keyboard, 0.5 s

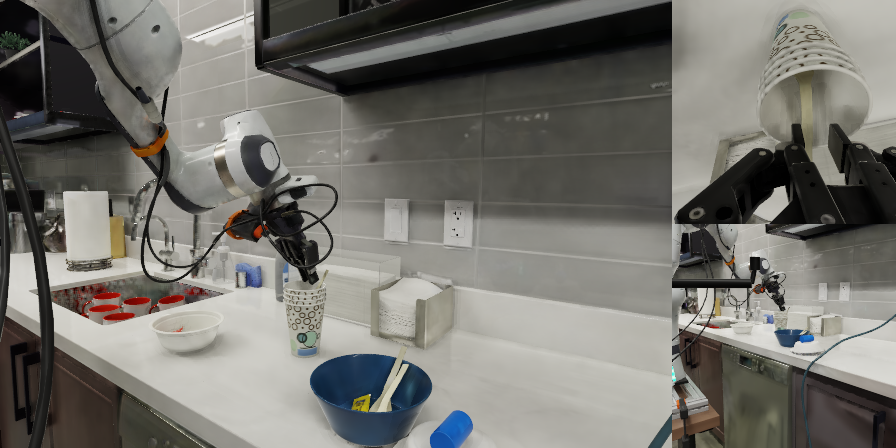R -54 183 797, 36 90 25, -58 0 82, 26. Camera 344, 0 9 100, 100 0 0

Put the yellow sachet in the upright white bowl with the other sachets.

> a3 r10 s2
